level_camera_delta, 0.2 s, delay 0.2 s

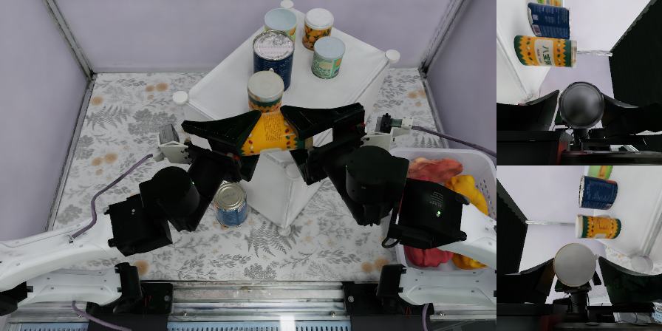R 66 510 371, -36 12 93, 17 98 -6, 86. L -2 517 373, 43 -8 90, -12 -99 -3, 77. Camera 945, -2 86 51, 100 2 0

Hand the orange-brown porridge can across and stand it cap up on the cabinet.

R490502515500498501460 L500499500500500500458
